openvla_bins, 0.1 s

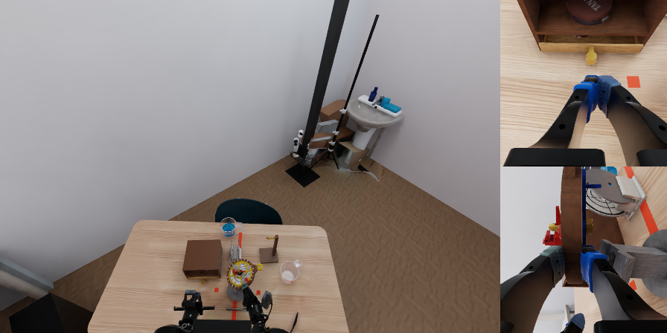R -20 524 955, -37 -53 76, 26 73 63, 16. L -233 576 980, -2 -18 98, 100 -2 2, 1. Camera 1204, 1 -71 -71

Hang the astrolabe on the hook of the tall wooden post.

131 123 131 133 139 121 0 128 128 128 128 128 128 4
